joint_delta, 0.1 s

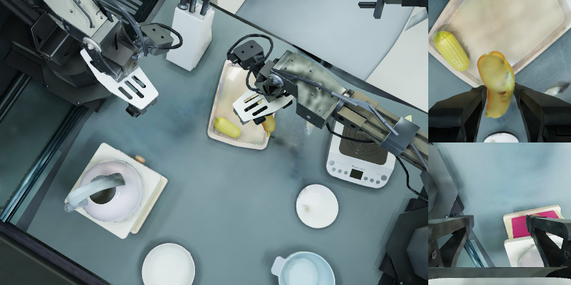R joints -5 -27 40 -8 79 -77, 51 -274 162, 14 -6 -99, 25 97 -2, 62. L joints -10 32 -19 0 76 18, -85 -18 89, 0 0 -100, -87 49 0, 30. Camera 135 -18 766, -16 -9 -98, -48 87 -1

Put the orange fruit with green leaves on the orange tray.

R500500500500500500499 L486614313495572567489
